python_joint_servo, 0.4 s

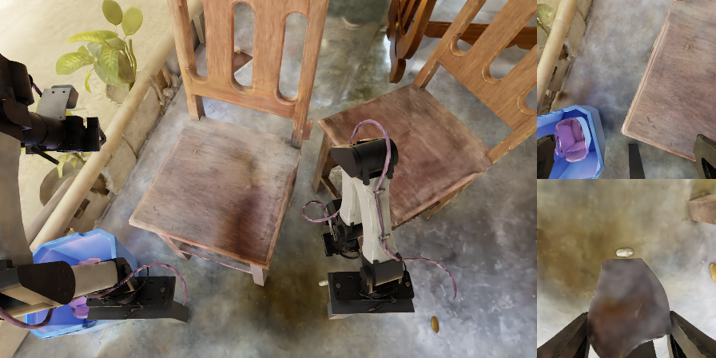R joints 15 136 17 32 1 7, 154 -271 341, 6 -1 -100, 14 -99 2, 48. L joints 13 73 91 -80 6 10, 270 355 815, 48 1 -88, 2 -100 0, 90. Camera -134 -44 1367, 47 -1 -88, -2 -100 0
right.servo_j([0.263, 2.371, 0.300, 0.556, 0.024, 0.122])
right.gripper.move(0.048)
left.servo_j([0.227, 1.281, 1.595, -1.394, 0.102, 0.179])
left.gripper.move(0.090)

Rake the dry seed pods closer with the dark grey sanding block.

right.servo_j([0.295, 2.754, 0.467, 0.652, 0.029, 0.161])
right.gripper.move(0.005)
